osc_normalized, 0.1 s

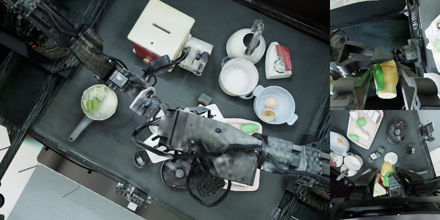R -88 -17 231, 3 -10 -99, -81 57 -9, 52. L -89 -5 227, -18 -98 0, 21 -4 -98, 39. Camera -114 17 717, 10 5 -99, 46 -89 0

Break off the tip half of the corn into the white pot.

[0.000, 0.000, 0.000, 0.000, 0.000, 0.000, -0.74, 0.003, -0.001, -0.008, -0.004, 0.002, 0.007, 1.00]
